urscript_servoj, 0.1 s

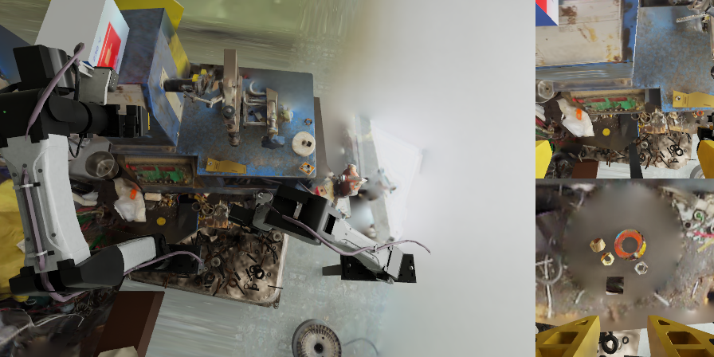R joints 71 147 71 -13 19 69, 167 24 73, 31 -7 -95, 2 -100 8, 29. L joints 12 76 98 -85 8 11, 272 347 573, 48 -3 -88, -2 -100 2, 94. Camera -39 12 1132, 32 1 -95, 4 -100 1
servoj([1.2411, 2.5592, 1.2463, -0.2280, 0.3303, 1.1971]) # right
rq_move(178) # right
servoj([0.2131, 1.3348, 1.7152, -1.4754, 0.1318, 0.1999]) # left
rq_move(0) # left

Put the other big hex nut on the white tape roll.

servoj([1.2233, 2.5633, 1.2691, -0.2228, 0.3365, 1.1955]) # right
rq_move(176) # right
